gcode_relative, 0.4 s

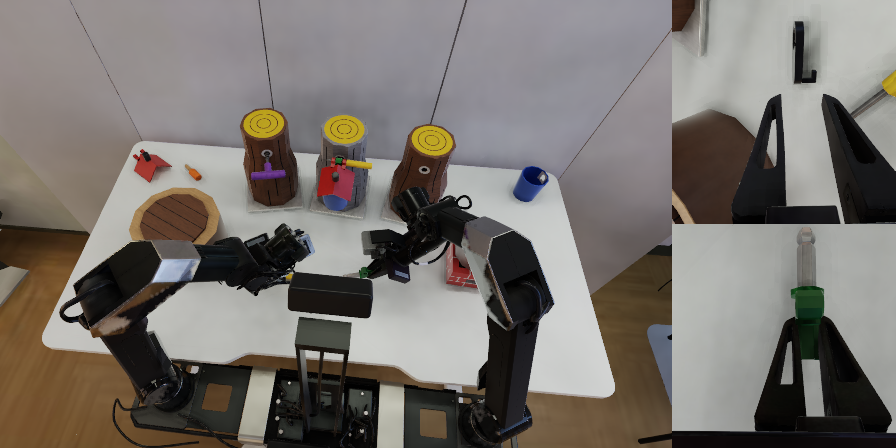R 261 -74 60, -15 58 -80, 98 20 -4, 14. L 277 158 58, 63 9 -77, -66 -45 -60, 26. Camera -154 -17 865, 55 4 -83, 10 -99 3

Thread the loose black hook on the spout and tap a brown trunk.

T1 G91 G1 X0.0 Y0.0 Z0.0 A0.0 B0.0 C0.0 S0.0
T2 G91 G1 X2.9 Y1.8 Z-3.5 A-0.8 B0.4 C-0.5 S25.0
